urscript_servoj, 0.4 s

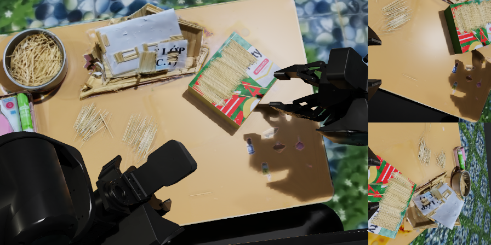R joints 9 -39 24 -87 -9 -2 45, 352 -167 119, 28 77 -57, 94 -34 0, 44. L joints -23 48 -68 -131 61 69 24, 215 68 145, 15 -34 -93, -91 -42 0, 44. Camera 154 28 1013, 19 -3 -98, -16 -99 0
servoj([0.1547, -0.6830, 0.4273, -1.5184, -0.1607, -0.0332, 0.7904]) # right
rq_move(147) # right
servoj([-0.3967, 0.8328, -1.1937, -2.2840, 1.0640, 1.2128, 0.4176]) # left
rq_move(148) # left

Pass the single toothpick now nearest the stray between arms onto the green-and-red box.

servoj([0.1618, -0.6887, 0.4225, -1.5323, -0.1645, -0.0276, 0.7913]) # right
rq_move(146) # right
rq_move(146) # left
